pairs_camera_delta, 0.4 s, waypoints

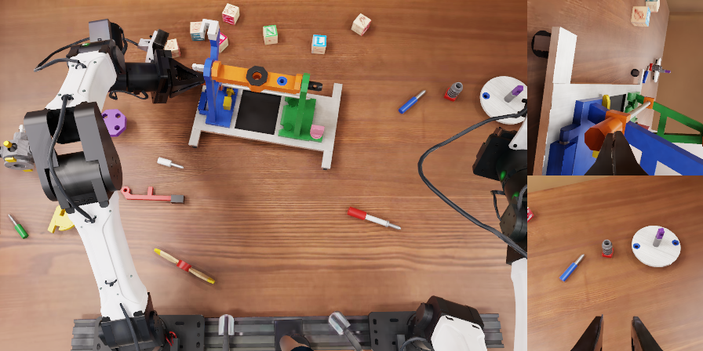R 379 -62 697, 23 -54 81, 96 27 -9, 18. L -135 -200 910, 90 -9 42, 36 -35 -86, 0. Camera 886, -1 -30 -95

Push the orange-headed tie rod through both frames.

R: position x=+0 y=+0 z=+0 grip=-1 | L: position x=-3 y=+4 z=+8 rotation rx=-1.1 ry=-1.0 rz=+0.2
